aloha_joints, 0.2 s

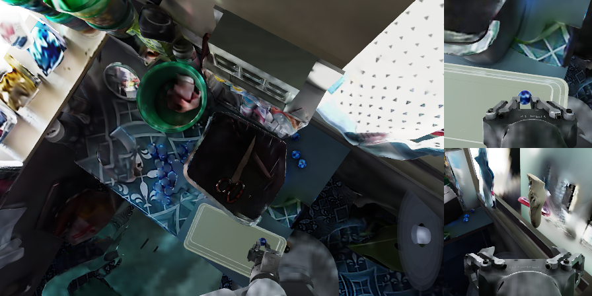R joints -143 48 110 121 55 -31 -50, 297 -458 288, 75 33 -57, 38 -92 -3, 102. L joints 154 36 -78 -130 -135 13 -55, 301 163 34, 19 -5 -98, -27 -96 0, 20. Camera 562 232 986, 6 7 -100, 0 -100 -7
[2.685, 0.628, -1.366, -2.263, -2.358, 0.220, -0.966, 0.19, -2.489, 0.842, 1.924, 2.109, 0.962, -0.539, -0.868, 1.00]

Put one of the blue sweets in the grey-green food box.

[2.686, 0.662, -1.320, -2.239, -2.336, 0.183, -0.932, 0.08, -2.489, 0.842, 1.924, 2.109, 0.962, -0.539, -0.868, 1.00]
